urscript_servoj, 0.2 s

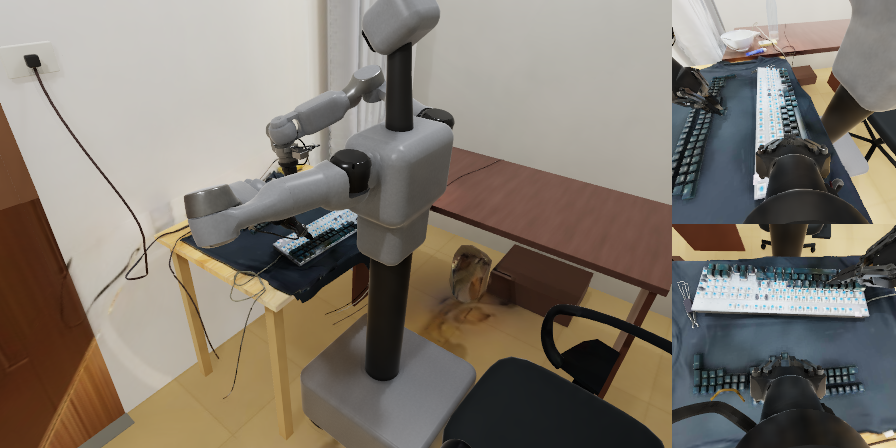R joints -140 -69 97 88 11 29 -73, 421 -22 30, -17 0 -99, 0 100 0, 16. L joints 146 12 -91 -129 -39 14 45, 240 93 35, -12 -64 -76, -98 19 0, 0. Camera -585 946 831, 55 -65 -53, -76 -65 0
servoj([-2.4500, -1.2034, 1.6938, 1.5383, 0.1910, 0.5005, -1.2727]) # right
rq_move(208) # right
servoj([2.5503, 0.2093, -1.5905, -2.2500, -0.6806, 0.2480, 0.7941]) # left
rq_move(255) # left

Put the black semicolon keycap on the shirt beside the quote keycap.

servoj([-2.4696, -1.2073, 1.6987, 1.5003, 0.1795, 0.5242, -1.2788]) # right
rq_move(225) # right
servoj([2.5547, 0.2110, -1.5851, -2.2483, -0.6735, 0.2574, 0.7894]) # left
